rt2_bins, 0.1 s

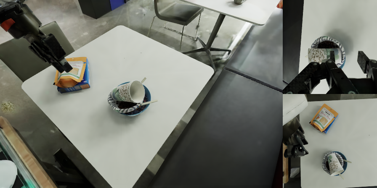R 385 -22 269, 7 -48 -88, -18 86 -48, 45. Camera 303 -394 568, 43 36 -83, 63 -77 -1

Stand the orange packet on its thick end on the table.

0 128 139 124 123 127 130 125
